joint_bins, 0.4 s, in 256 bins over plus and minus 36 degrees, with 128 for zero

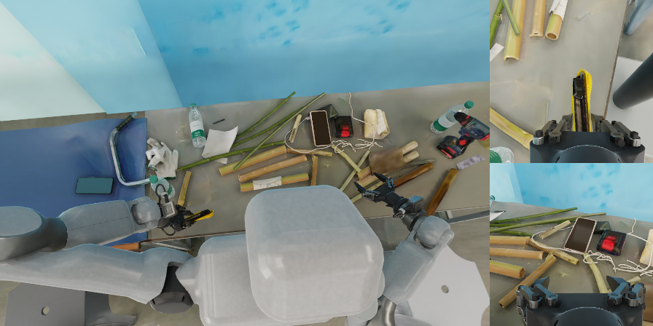R joints 84 -75 -86 115 5 -28 -78, 298 -452 142, 77 31 -56, 37 -93 -2, 89. L joints 83 41 -6 -139 -59 8 9, 207 233 119, 9 -37 -92, -97 -26 0, 30. Camera 26 40 1198, 34 -2 -94, -9 -100 -1

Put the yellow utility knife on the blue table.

128 128 128 128 128 128 128 255 112 138 166 141 148 96 140 0
